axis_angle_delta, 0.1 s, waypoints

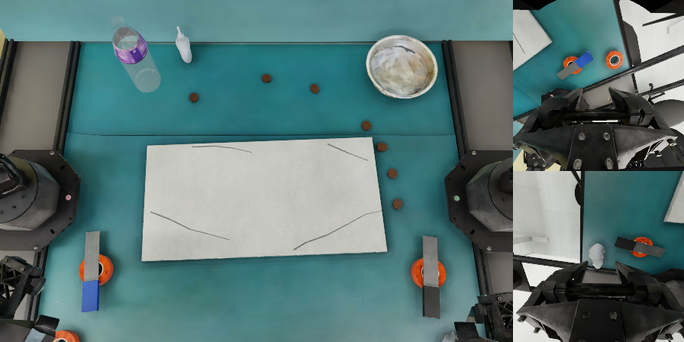R -253 -353 100, -5 11 -99, 99 13 -3, 61. L -200 373 143, 0 1 -100, -90 43 1, 61. Camera -172 3 792, 29 1 -96, 0 -100 -1

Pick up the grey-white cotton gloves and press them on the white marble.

right position: -1.2 -1.0 -0.5; rotation: 0.28 -0.82 0.50 1.3
left position: -0.1 0.0 0.0; rotation: 0.87 0.48 0.08 0.1
